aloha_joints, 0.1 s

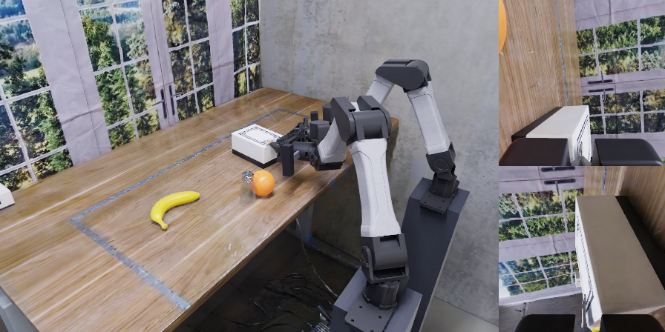R joints 6 119 47 62 -20 89, 484 -99 93, 88 44 -16, -16 -3 -99, 0. L joints -44 129 69 46 -52 -93, 487 -65 92, 98 15 -14, 16 -10 98, 0. Camera -117 853 641, 53 -69 -50, -79 -61 0
[-0.761, 2.244, 1.213, 0.805, -0.901, -1.625, 0.00, 0.109, 2.071, 0.827, 1.076, -0.350, 1.551, 0.00]

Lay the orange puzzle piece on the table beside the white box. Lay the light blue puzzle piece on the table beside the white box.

[-0.745, 2.156, 1.196, 0.750, -0.893, -1.616, 0.00, 0.062, 1.946, 0.815, 1.055, -0.406, 1.542, 0.00]
